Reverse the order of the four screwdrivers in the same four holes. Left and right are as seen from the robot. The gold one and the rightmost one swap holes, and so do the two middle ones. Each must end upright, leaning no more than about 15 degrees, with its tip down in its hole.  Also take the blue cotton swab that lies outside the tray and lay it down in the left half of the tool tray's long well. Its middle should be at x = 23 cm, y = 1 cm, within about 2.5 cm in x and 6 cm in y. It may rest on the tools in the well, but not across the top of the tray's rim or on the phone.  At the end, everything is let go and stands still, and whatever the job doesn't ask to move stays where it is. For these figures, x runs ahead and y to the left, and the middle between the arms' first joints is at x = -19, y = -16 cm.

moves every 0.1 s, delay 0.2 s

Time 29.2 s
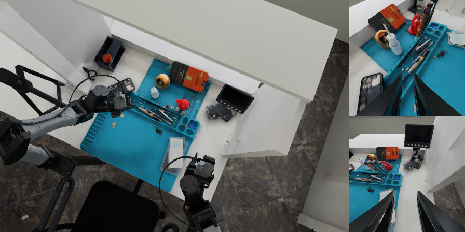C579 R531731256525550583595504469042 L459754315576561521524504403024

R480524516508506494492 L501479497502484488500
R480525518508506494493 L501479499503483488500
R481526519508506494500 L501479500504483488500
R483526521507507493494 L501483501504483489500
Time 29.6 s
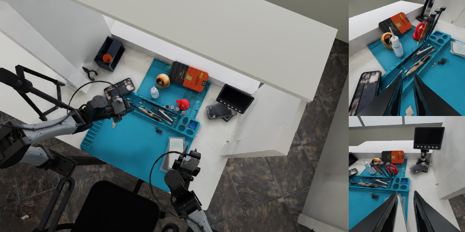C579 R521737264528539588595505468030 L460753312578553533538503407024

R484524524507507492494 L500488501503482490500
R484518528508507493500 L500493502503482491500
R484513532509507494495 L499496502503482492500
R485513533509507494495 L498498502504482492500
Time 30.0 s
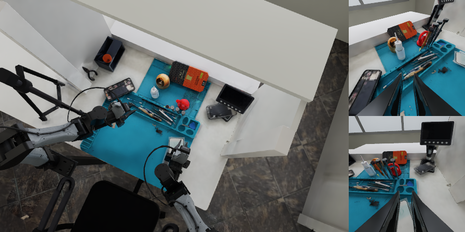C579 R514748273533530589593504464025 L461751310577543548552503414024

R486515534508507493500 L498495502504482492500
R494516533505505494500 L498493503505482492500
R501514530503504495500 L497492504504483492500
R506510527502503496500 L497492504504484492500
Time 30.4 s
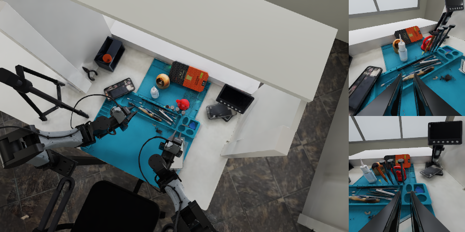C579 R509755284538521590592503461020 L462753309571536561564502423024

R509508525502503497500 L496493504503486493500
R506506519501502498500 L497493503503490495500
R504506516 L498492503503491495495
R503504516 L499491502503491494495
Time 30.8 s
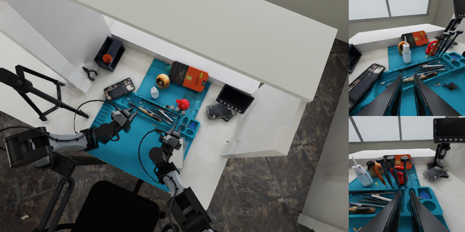C579 R511759291541518589591501458020 L461753309564529571574501433024

R503503516 L500492501503492494500
R503504514 L501491501503492494500
R502503513 L501491501503493495500
R503504513 L502490501503493494500
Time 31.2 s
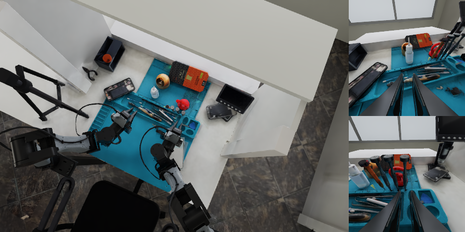C579 R512759294541518589591501458020 L461753308560525576578501438020

R503503513 L503488502503493494500
R502503511 L504488502502495494500
R501502509 L505486503501497494500
R500501507 L507485503501498494500
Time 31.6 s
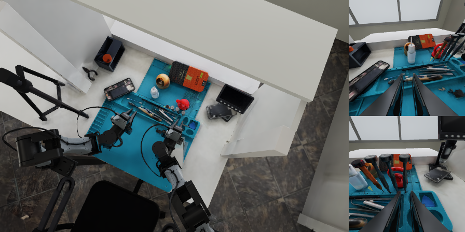C579 R513761296541518589591500458020 L460754308555523580582501443020

R500500506 L507485502501499495500
R500500506 L508485502501499495500
R500500506 L507487501501500496500
R500500505 L505490501501500497500
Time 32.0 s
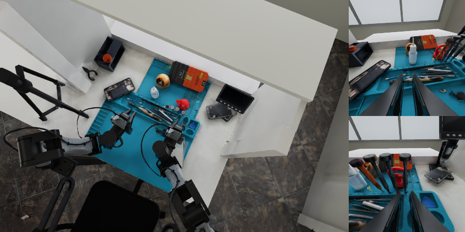C579 R513761297541518589591501458020 L460753308554522581583500444020

R500500503 L503493500
L502494500
L501495500
L500496500
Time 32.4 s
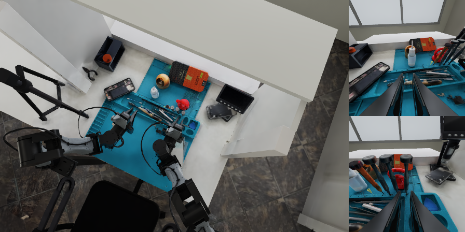C579 R513761298541518590591501458020 L461752309555520581583499445020

L500496500
L500496500
L500496500
L500497500
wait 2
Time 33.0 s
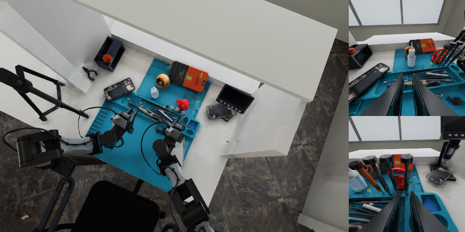C579 R513761298541518590591501458020 L461751309555520581583498444020

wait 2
R503501506
R506502510
R508503512
R506503509499499499500
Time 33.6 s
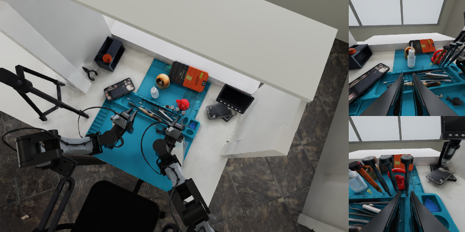C579 R515761300541517589591502458020 L461750309555520581583498444020

R503502508
R501500508
R502500508
R502501508
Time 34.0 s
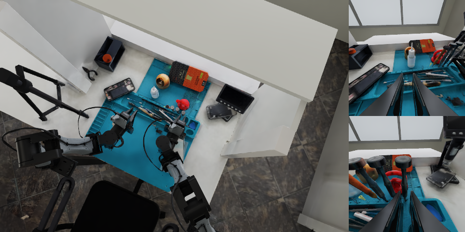C579 R516761303541517589591501458020 L461750309555520581583498444020

R503503508
R502503505
R501504502
R499503500
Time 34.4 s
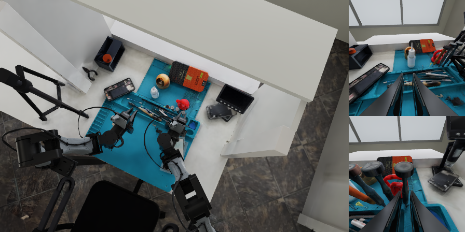C579 R518761305541517590591502458020 L461750309555520581583498444020

R498503500
R499503500
R499503499
R499502499
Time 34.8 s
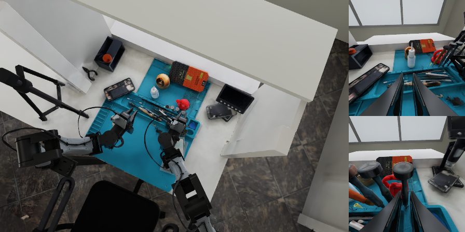C579 R517761305541517590591501458020 L461750309555520581583498444020

hold
hold
hold
R499500500500500500480
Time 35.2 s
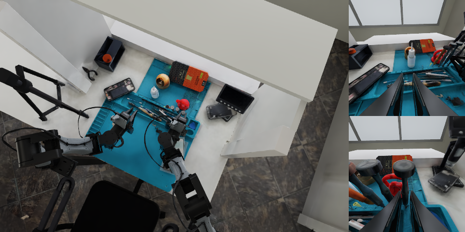C579 R517762305541518590591501458020 L461750309555520581583498444020

R499500500500500500480
R500500500500500500491
R499500500500500500491
R499500500500500500491
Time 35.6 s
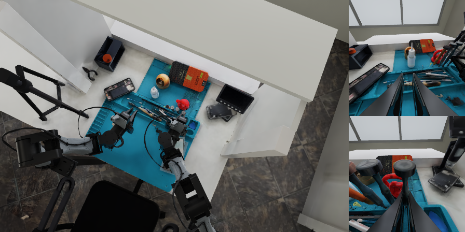C579 R517762305541518590591501459010 L461750309555520581583498444020

R500500500
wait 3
R499488501502500501491
R499476502505500502491
R499473502505500502491
R499470501505500502491
R499465502506500502491
R500461502507500503491
R500462502507500503491
R499464502507500503491
R499467501507500503491
R500467501507500503491
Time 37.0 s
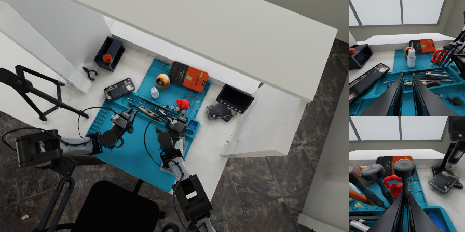C579 R517760305541518590591500459010 L461750309555520581583498444020

R500467502507500503491
R500467501507500503491
R499470501506500503491
R499477501505500503491
R500487500503500502491
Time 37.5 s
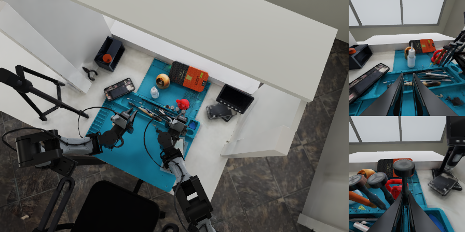C579 R517755306540515590591502459010 L461750309555520581583498444020

R500497500
R500501499
hold
hold
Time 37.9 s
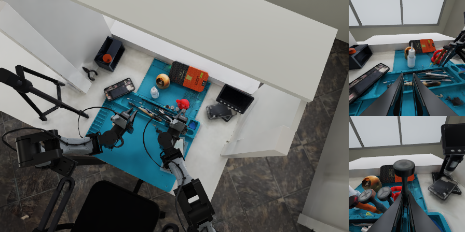C579 R517751306540513591591505459010 L461750309555520581583498444020

R498498494
R495496488
R493491479
R490489473
R494490471 L514503497500499500500
R503493472 L529506494500497500500
R511497473498503499491 L540508492500495499500
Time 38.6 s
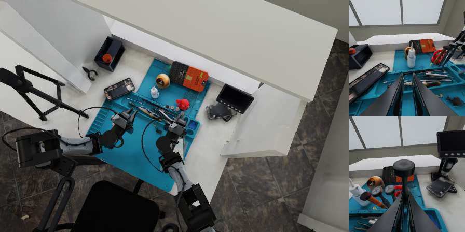C579 R514746300538513592592506461010 L462750308555520581583498445020

R517498473498503499491 L540517492500494500500
R521498472498501499491 L537519494500492500500
R524498472 L536519495500492500500
R526501471498498498491 L536518495500492500500
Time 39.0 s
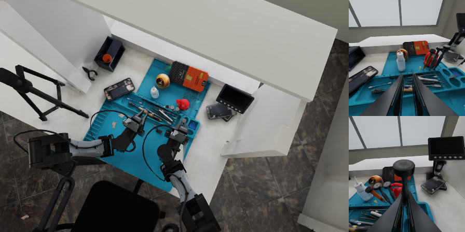C579 R519743290539513591592506460010 L479751304552518583585498447020

R529505470496495498491 L535518496499492499500
R529508471495494496491 L532519497499492499500
R519508480495494497491 L521517499499494499500
R513508484495494496491 L512517504500495500500
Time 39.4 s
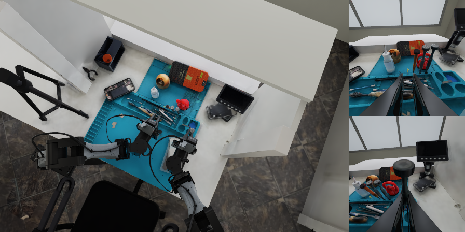C579 R527741281537513592592506462010 L491753302548518586587498451020

R511509484495494496491 L506518508500496500500
R513510484495495496491 L505519510500497501500
R512508487496496497491 L504520510499498502500
R509509489496496497491 L503518510
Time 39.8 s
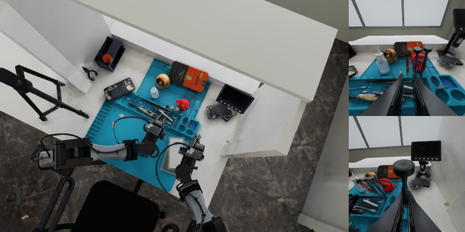C579 R532741275532515594594505467010 L495754302546517587588497453020

R507509491496496497491 L503517510
R507509491496497497491 L502518511
R507509492497497497491 L502520511499498502500
R507509492497498497491 L502520512499498502500
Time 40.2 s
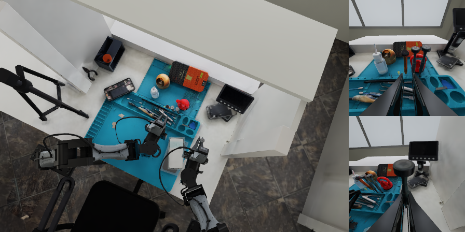C579 R534741272529515594595504470010 L496754302546516587588496453020

R507510492496498497491 L501519513499498503500
R505509494496498497491 L500518512499498503500
R504509496496499497491 L499518511
R502511497496499497491 L499518509
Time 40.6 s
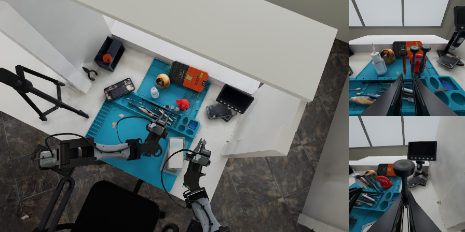C579 R536740271528515595596504471010 L497754303546516587589496454020

R503512497496499497491 L498519509
R503512497496500497491 L498518509
R503511497496500497491 L498515508
R502509498497500498491 L500508504
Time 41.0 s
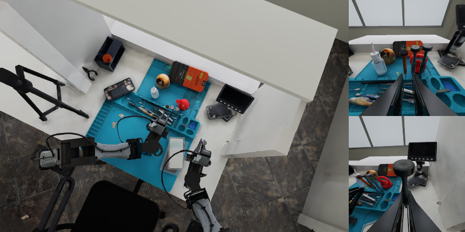C579 R536741271527515595596504472010 L497757304545517588589498455020

R502508499497500498491 L502502501
R501507499 L502499499
R500506500
R500506500
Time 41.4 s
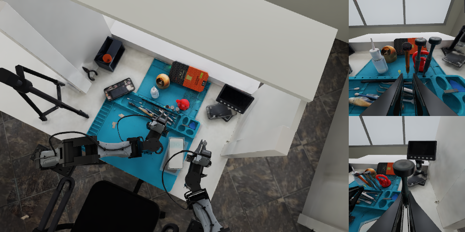C579 R536742270528516595596502472010 L497759305544518588590498456020

R500505500
R500504500
hold
hold
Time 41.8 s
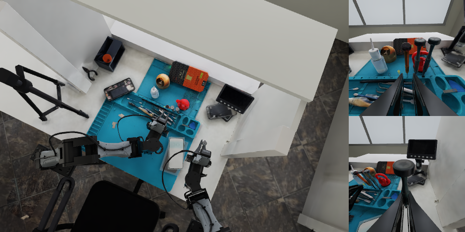C579 R536743270528517595596501472010 L497759305544518588589498455020

hold
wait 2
L503502507503500499500
L505503514505500498500
L506506518506500499500
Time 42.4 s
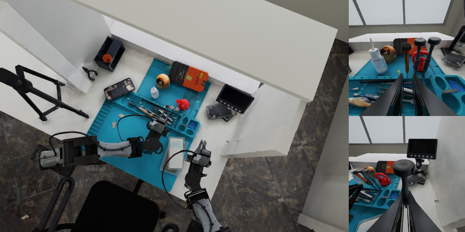C579 R536743270528518594596501472010 L497758305545517588589496455020

L504506516505500502500
L504503513504500503500
L506499510503500502500
L506497509
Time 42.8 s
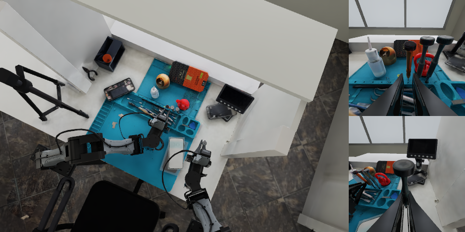C579 R536743270528518594596501472010 L498761310544512589590496456020

L505499510
L504500510
L504501510
L503501508
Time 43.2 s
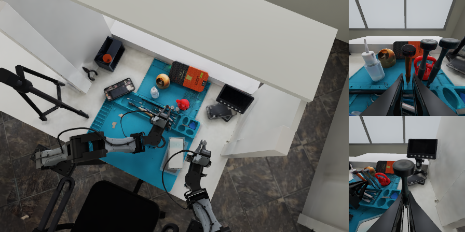C579 R536743270528518594596501472010 L500760313544511589590496457020

L502501505
L501502503
L501502502
L501502502
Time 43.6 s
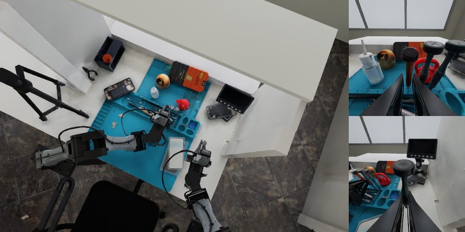C579 R536743270528518594596501472010 L500760314544511589590495457020

L500501502
hold
hold
hold
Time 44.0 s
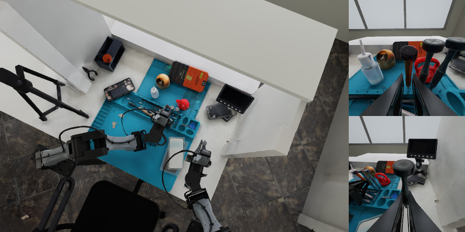C579 R536743270528518594596501472010 L501761315544511589590498456020

hold
L500500500500500499480
L500500500500500499480
L500500500500500499493
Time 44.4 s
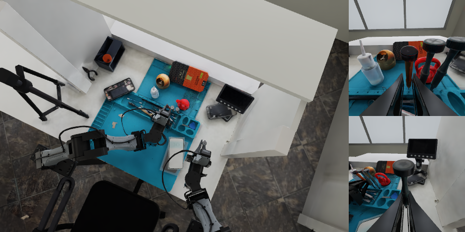C579 R536743270528518594596501472010 L501761315544511589590498456008

L500500500500500499493
L500500500500500499493
hold
hold
hold
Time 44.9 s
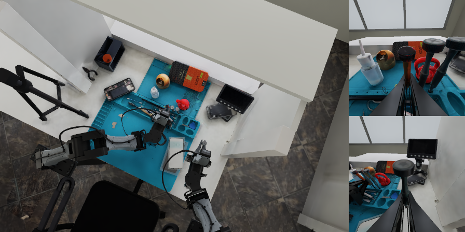C579 R536743270528518594596501472010 L501761315544511589590498456008

hold
L501488500501500498493
L502475500501500495493
L502473500501500495493
L502470500501500496493
L502466500501500495493
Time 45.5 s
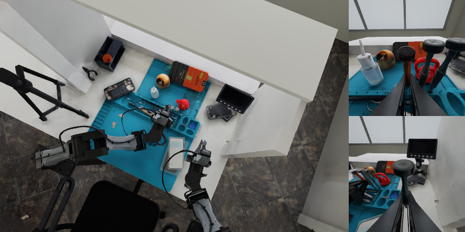C579 R536743270528518594596501472010 L501761315544510589590497456008

L502461500501500494493
L502460500501500494493
L502462500501500494493
L502467500501500494493
L502470500501500495493
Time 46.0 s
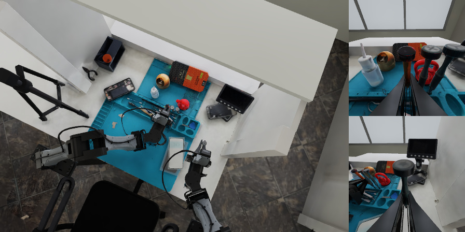C579 R536743270528518594596501472010 L501758315544510589590497456008

L502471500501500495493
L502473500501500495493
L501481500501500496493
L500492500
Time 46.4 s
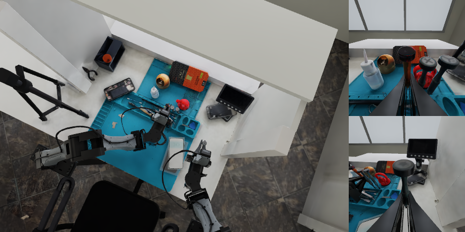C579 R536743270528518594596501472010 L501752315545508589590493456008

hold
hold
hold
hold
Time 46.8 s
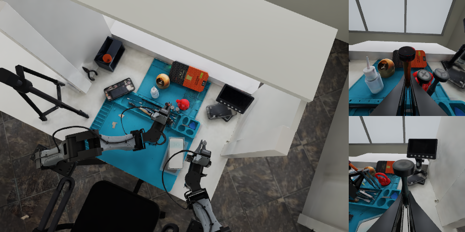C579 R536743270528518594596501472010 L501750315545507589589493456009

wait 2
L500502500
L500502500
L500502500
L500502500
L500502500
L500502500
L500502500
L500502500
L500502500
L500502500
L500502500
L497499494
L495497489
L491493481
L487488475
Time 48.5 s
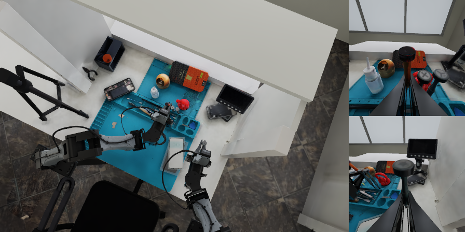C579 R536743270528518594596501472010 L501751315544507589590493456009

L494482468499500500493
L502479464498500500493
L513486469496499501493
L522490474495498501493
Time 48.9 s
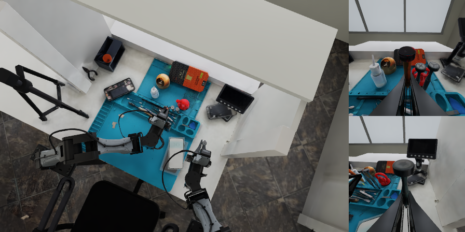C579 R536743270528518594596501472010 L500749308545510589589497455009

L530488479494497498493
L532494481494497497493
L528510490494498498493
L522524498495498499493
